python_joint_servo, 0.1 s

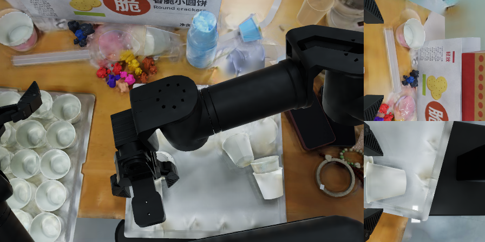R joints -70 -11 100 -101 9 0 83, 205 103 38, -24 -2 -97, -7 100 0, 86. L joints 1 10 23 -132 -26 67 -62, 476 344 135, 77 -23 -60, -27 -96 2, 108. Camera 159 34 798, 24 -4 -97, -18 -98 0
right.servo_j([-1.220, -0.194, 1.742, -1.766, 0.154, 0.001, 1.454])
right.gripper.move(0.086)
left.servo_j([0.022, 0.180, 0.396, -2.299, -0.451, 1.161, -1.085])
left.gripper.move(0.108)

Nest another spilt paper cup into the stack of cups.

right.servo_j([-1.210, -0.193, 1.753, -1.758, 0.166, -0.003, 1.443])
right.gripper.move(0.057)
